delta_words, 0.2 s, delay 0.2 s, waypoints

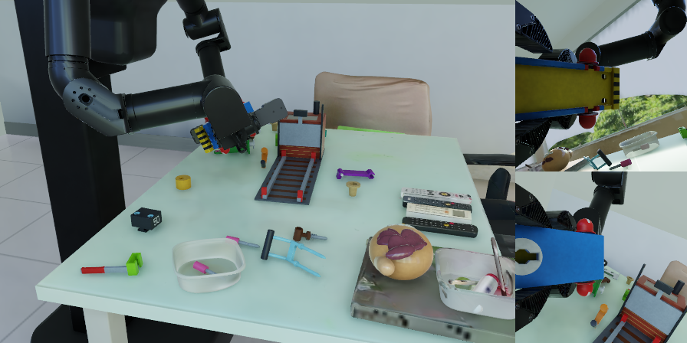R -72 363 1247, -10 22 97, 42 89 -16, 68. L -70 359 1259, 9 -23 -97, 42 89 -17, 79. Camera 556, 0 37 93, 100 0 0

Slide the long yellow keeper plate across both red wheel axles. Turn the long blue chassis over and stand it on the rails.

R up 3 away 1 cw 1 close 40 L left 1 down 4 away 13 tipaway 1 open 1
